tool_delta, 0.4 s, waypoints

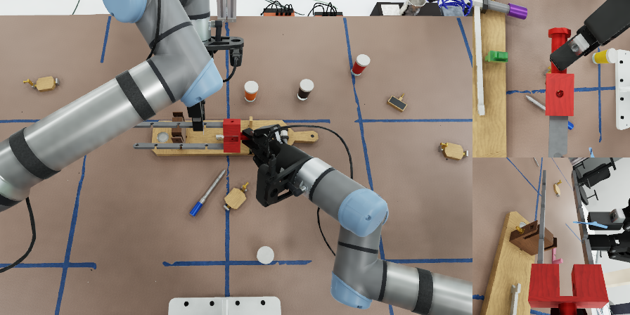R 38 642 292, -61 43 67, 0 -84 54, 19. L -73 612 318, 2 83 -55, -1 -55 -83, 40. Camera 813, 1 94 35, 100 -2 0

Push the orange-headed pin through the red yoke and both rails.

R500500500500500500481 L488500469503499498499
